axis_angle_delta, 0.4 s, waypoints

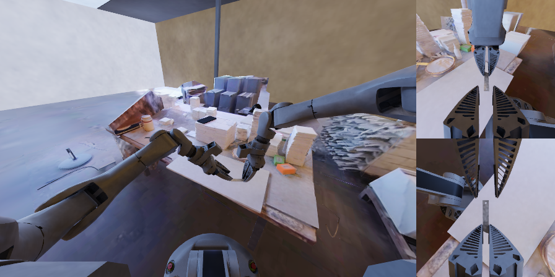R 365 -176 78, -2 17 -98, 99 14 0, 16. L 354 -82 116, 10 -72 -68, -99 -14 0, 38. Base. Camera -117 25 610, 86 0 -51, 0 -100 0

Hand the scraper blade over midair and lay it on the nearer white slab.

right position: 0.1 0.0 0.0; gripper: 1.3
left position: 0.1 -2.6 -2.9; rotation: -0.52 0.54 -0.66 0.3; gripper: 3.9
base: 0.0 0.0 0.0
